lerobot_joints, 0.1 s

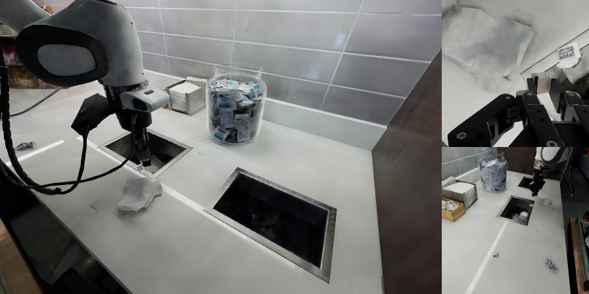R joints -21 2 -3 -141 -1 143 9, 431 -195 63, -2 0 -100, 56 83 -1, 23. Camera 231 -575 399, 67 44 -60, 57 -82 3
{"j1.pos": -21.4, "j2.pos": 1.6, "j3.pos": -2.9, "j4.pos": -141.4, "j5.pos": -0.8, "j6.pos": 142.9, "j7.pos": 9.3, "grip.pos": 26}

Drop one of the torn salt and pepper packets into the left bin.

{"j1.pos": -19.0, "j2.pos": 3.3, "j3.pos": -0.5, "j4.pos": -140.9, "j5.pos": -0.8, "j6.pos": 144.9, "j7.pos": 11.2, "grip.pos": 0}
